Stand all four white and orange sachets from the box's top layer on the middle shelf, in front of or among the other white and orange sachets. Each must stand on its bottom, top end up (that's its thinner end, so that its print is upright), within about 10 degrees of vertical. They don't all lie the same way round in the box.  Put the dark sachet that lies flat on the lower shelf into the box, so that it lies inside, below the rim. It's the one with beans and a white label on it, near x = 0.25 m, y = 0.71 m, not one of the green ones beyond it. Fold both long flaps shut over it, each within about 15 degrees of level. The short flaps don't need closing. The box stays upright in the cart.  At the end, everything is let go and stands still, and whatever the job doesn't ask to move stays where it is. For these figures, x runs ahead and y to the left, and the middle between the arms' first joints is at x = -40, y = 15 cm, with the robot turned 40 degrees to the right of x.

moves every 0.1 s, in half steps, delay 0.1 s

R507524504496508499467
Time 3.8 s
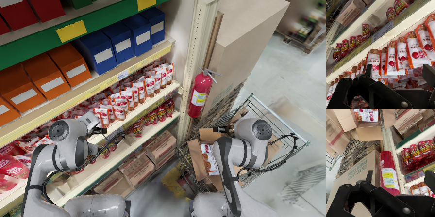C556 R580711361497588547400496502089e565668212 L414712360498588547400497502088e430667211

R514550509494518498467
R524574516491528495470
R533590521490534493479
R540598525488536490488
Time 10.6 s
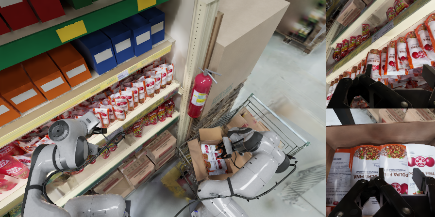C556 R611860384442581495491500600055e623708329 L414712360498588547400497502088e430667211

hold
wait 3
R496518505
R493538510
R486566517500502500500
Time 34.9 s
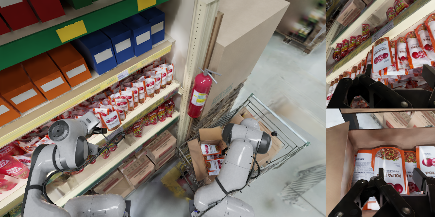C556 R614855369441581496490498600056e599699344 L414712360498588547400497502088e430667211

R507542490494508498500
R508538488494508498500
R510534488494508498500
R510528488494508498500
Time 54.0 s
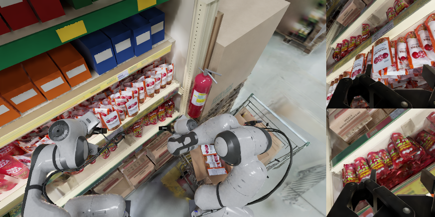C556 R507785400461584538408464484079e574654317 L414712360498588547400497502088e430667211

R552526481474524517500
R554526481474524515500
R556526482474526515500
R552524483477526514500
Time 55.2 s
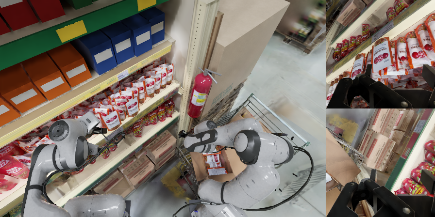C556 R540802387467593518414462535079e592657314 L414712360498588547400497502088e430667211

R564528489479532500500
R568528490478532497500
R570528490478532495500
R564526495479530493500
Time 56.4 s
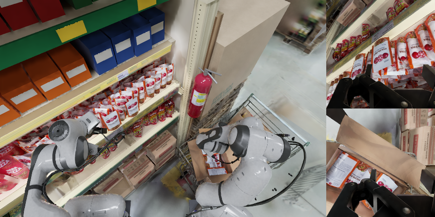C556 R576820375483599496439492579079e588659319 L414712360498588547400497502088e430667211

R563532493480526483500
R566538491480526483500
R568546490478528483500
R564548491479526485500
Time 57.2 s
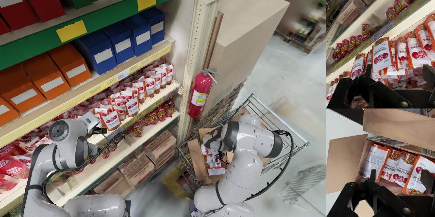C556 R596827368496598481462516591079e585663325 L414712360498588547400497502088e430667211

R571566487478526483500
R569568486478524483500
R565580487478522483500
R559592487480520483500
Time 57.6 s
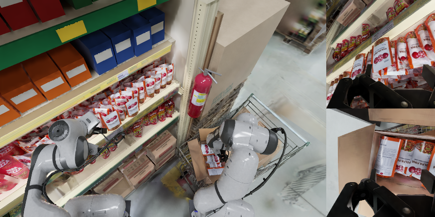C556 R606833365499596472476527593079e586669331 L414712360498588547400497502088e430667211

R557602486480520483500
R543588490485514487500
R532592493488508490500
R520590496492506493500
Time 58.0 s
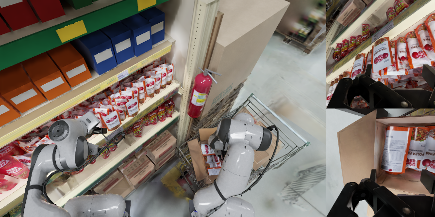C556 R614843362502594465487535593079e587678338 L414712360498588547400497502088e430667211

R514588496494504494500
R511584499495504494500
R510576501495502494500
R507568504
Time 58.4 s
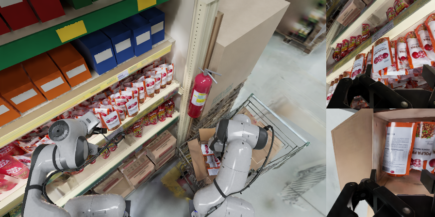C556 R616852360503592461490539592079e588687343 L414712360498588547400497502088e430667211

R505562506
R503554505
R501550504
R499548502
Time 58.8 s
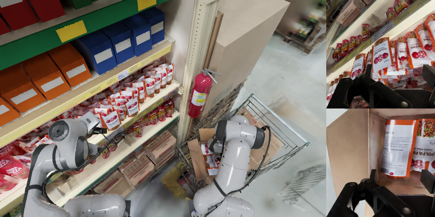C556 R616857360503592460490540591079e589691345 L414712360498588547400497502088e430667211

R499548502
R499546502
R499542504
R499536504
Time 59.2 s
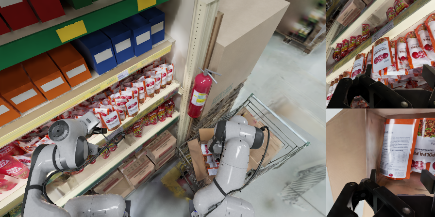C556 R617859359504592460489540591079e589693346 L414712360498588547400497502088e430667211

R498530506
R496528505
R497526503
R497526503e511522504
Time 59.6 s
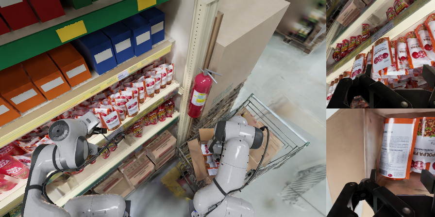C556 R617860360504592460490540591079e589695346 L414712360498588547400497502088e430667211

R497524501
R497520503
R497512503
R497504503
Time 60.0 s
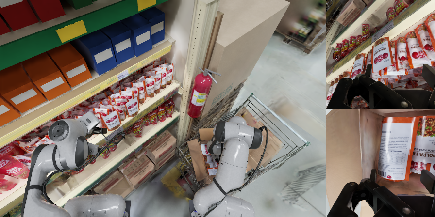C556 R617863360505592460491540591079e589697347 L414712360498588547400497502088e430667211

hold
R502494501
R503494499
R501494498
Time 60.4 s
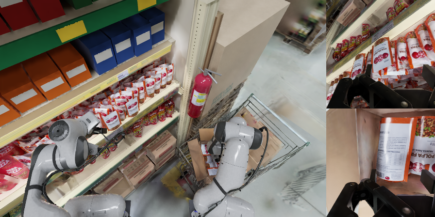C556 R617864360505592461491540591079e590698347 L414712360498588547400497502088e430667211

R498494499
R496494499
R496494499
R498492499
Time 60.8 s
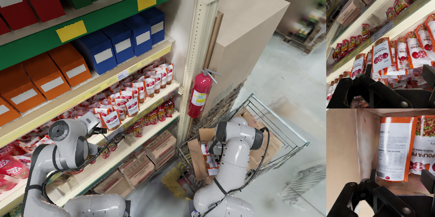C556 R617864360504592461491539591079e591698347 L414712360498588547400497502088e430667211

R499492497
R499494497
R497496495
R498496493
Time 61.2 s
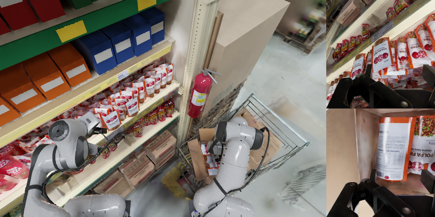C556 R617864361504592461491539592079e591698346 L414712360498588547400497502088e430667211

R498498493
R499498496
hold
hold
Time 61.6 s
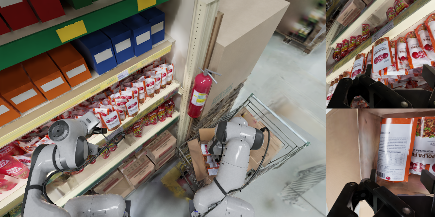C556 R616864360504592461491539591079e591697346 L414712360498588547400497502088e430667211

hold
R504522495
R507544490
R510570482500500500500
R513590479
R517588486
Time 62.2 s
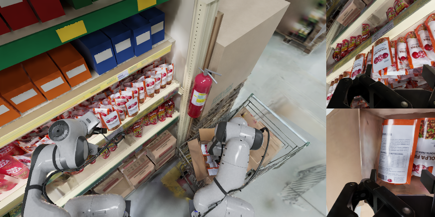C556 R616866358504592460491540591079e591699347 L414712360498588547400497502088e430667211

R516586488
R517578493
R516570495
R516562497
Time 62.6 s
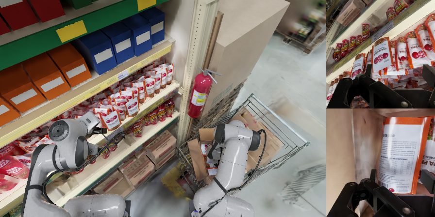C556 R616875354504591459490541591079e592707348 L414712360498588547400497502088e430667211

R515550500
R513544500
R511542497
R509542492
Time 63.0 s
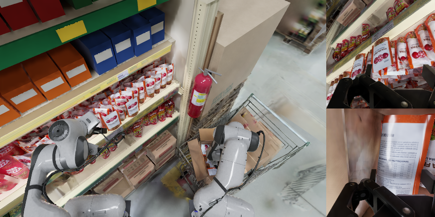C556 R617879353504591460490540591079e593711349 L414712360498588547400497502088e430667211

R508544488
R509546486
R509542486
R510538488
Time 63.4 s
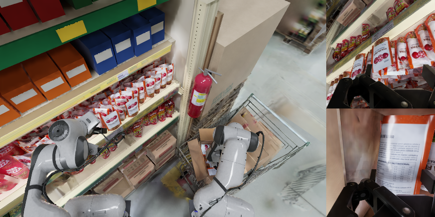C556 R616881353504592460490540591079e593712349 L414712360498588547400497502088e430667211

R511532491
R513528493
R512526495
R512526495503504499460
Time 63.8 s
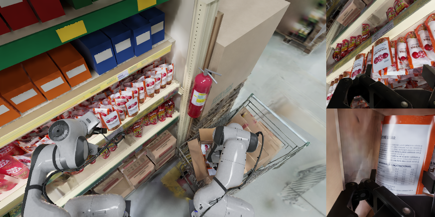C556 R616882352504592460490540591079e593714349 L414712360498588547400497502088e430667211

R509524497503504499460
R507518498502502501460
R503510503502502501460
R500502506500500500460
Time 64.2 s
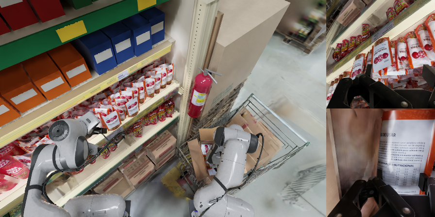C556 R618885350504592461491540591060e594716349 L414712360498588547400497502088e430667211

R498502508500500500460
R498502508500500500460
R498502508
R498502508
R498502508
R498502508
R498502508
R498502508
R498502508
R498502508
R498502508
R498502508
R498502508
R498502508
R492478506
R486456506
R484412510
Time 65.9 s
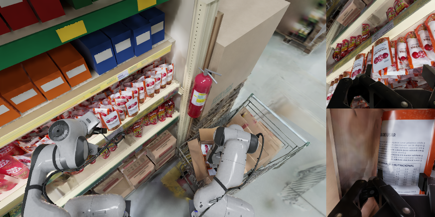C556 R618885350504592461491539591059e594715349 L414712360498588547400497502088e430667211

R482370511
R481328513
R479348506
R477332499
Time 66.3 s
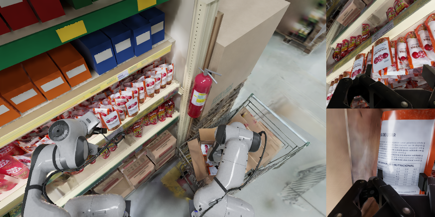C556 R618875354504593463492537592059e594707348 L414712360498588547400497502088e430667211

R469326499495500503490
R469360492
R463348497497500503490
R441346509500506506490
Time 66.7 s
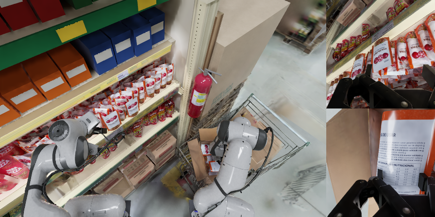C556 R618858357503593463493537593059e591691343 L414712360498588547400497502088e430667211

R420336521501510509490
R428366515501510509490
R411374524503516511490
R396382530504522514490
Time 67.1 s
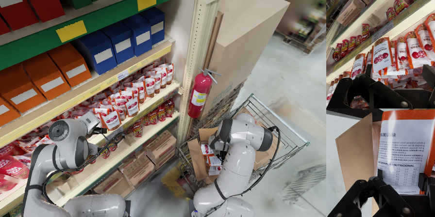C556 R611842362500594465496535594059e588677337 L414712360498588547400497502088e430667211

R389396532506524514490
R391404533506524514490e464428447
R401410528506522514490e466436449
R425428512503518511490
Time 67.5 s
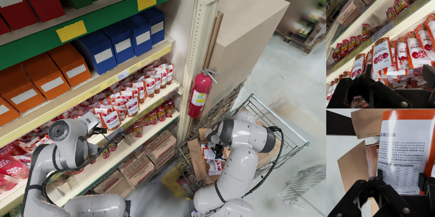C556 R597830371489595471505530595059e585669332 L414712360498588547400497502088e430667211

R424430514503516509490
R419428517503516509490
R407424523503518511490
R420430515501516511490
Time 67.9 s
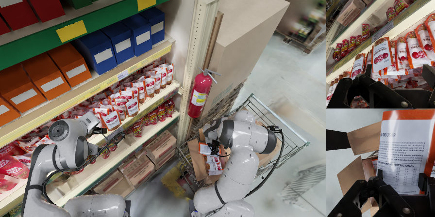C556 R589825377483595476512527596059e583665329 L414712360498588547400497502088e430667211

R419428517503516511490
R418426520505516512490
R411424524504518514490
R424430514503514511490
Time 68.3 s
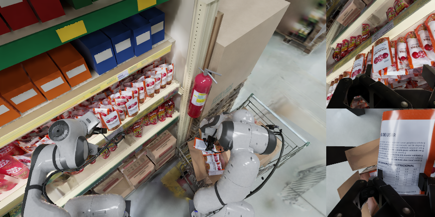C556 R581820382478595480517524595059e581663327 L414712360498588547400497502088e430667211

R422428515502514513490
R421428519504516514490
R413424525505516516490
R426432517504512514490
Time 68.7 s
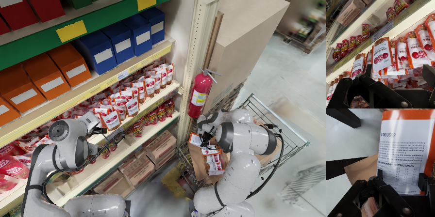C556 R571814388471595485523522595059e579661324 L414712360498588547400497502088e430667211

R425430518505512516490
R422428522507514519490
R416424528508514521490
R431432520507510519490
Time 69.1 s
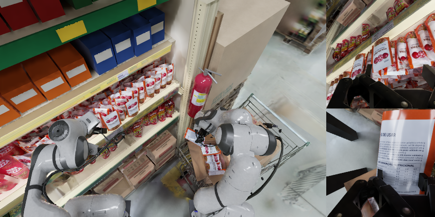C556 R562808393464593491529520594059e578659322 L414712360498588547400497502088e430667211

R428432523509508519490
R425430527510508522490
R416426533513508525490
R430434524510506522490
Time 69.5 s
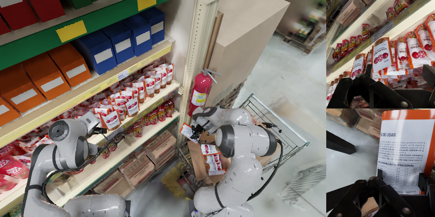C556 R553802399456590498534518592059e577657321 L414712360498588547400497502088e430667211

R429432526512504523490
R424430529514504523490
R416426534516506528490
R429434526514504523490
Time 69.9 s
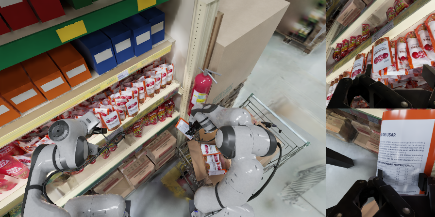C556 R542795406446584507537516591059e577656320 L414712360498588547400497502088e430667211

R429434526514504523490
R426432529515504526490
R416426534518504529490
R429436526516502524490
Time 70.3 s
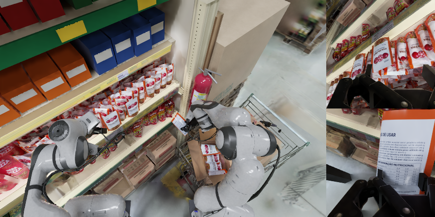C556 R534789411438577515539514591059e577656320 L414712360498588547400497502088e430667211

R426436529517502526490
R423434532518502529490
R415432538521502532490
R409430543522500536490
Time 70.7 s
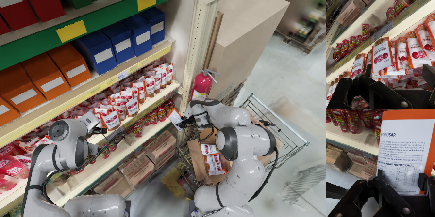C556 R526783416432570522541511591059e577656319 L414712360498588547400497502088e430667211

R406430546523500539490e496508511
R411434543522500536490e497512516
R412436546524502537490
R406434546524502537490
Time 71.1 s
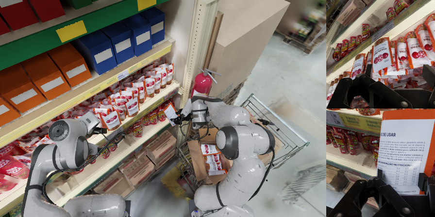C556 R515775423422553531542508591059e577658322 L414712360498588547400497502088e430667211

R407436544523500534490
R406434546524500537490
R405430548524502537490
R410432547524502537490
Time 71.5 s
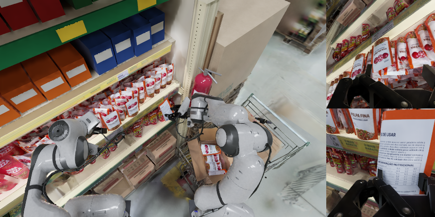C556 R504769430415537538542505590059e578662326 L414712360498588547400497502088e430667211

R410432547524502537490
R407430549526502537490
R412432548524502537490
R405440548521502534490
